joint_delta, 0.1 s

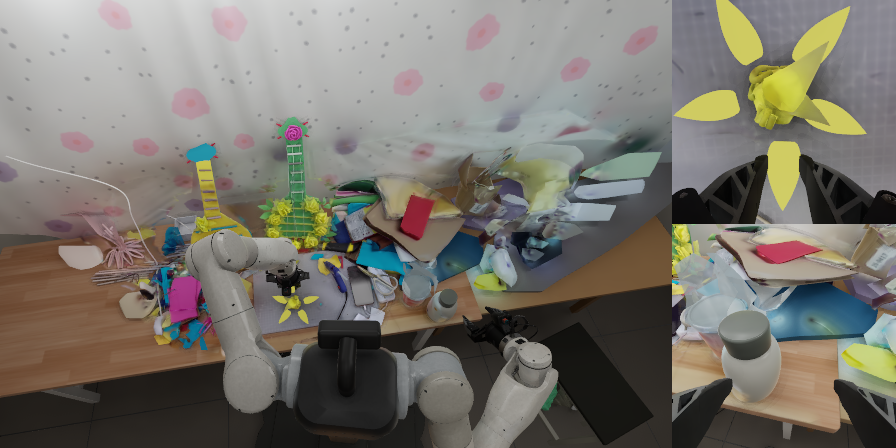R joints -128 -75 150 -121 7 29 73, 253 -410 155, 75 31 -58, 38 -93 0, 82. L joints 153 67 -107 -99 7 -21 -23, 387 203 39, 0 0 -100, -9 100 0, 24. Camera -153 11 1331, 53 2 -85, 3 -100 -1

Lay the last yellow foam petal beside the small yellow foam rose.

L537522491521540500521489
